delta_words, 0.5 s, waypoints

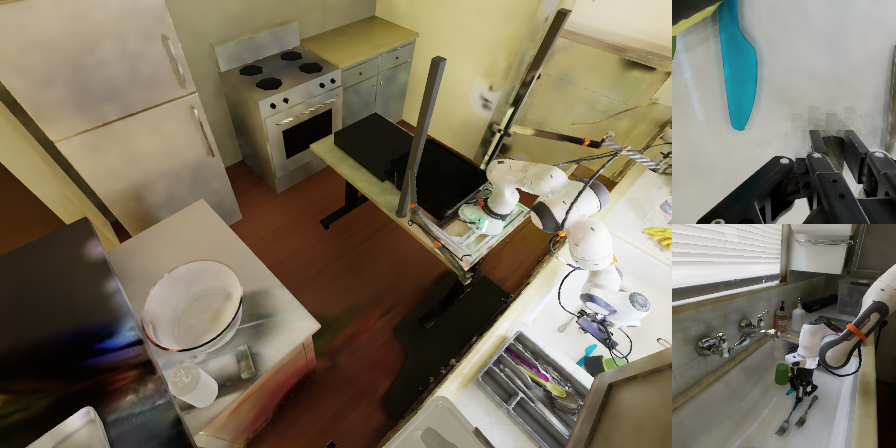R 1053 1321 489, 12 99 10, -58 -1 81, 21. Camera 1348, 0 78 62, 100 0 0

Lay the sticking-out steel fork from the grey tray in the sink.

R right 7 down 7 near 7 tipaway 0 close 21
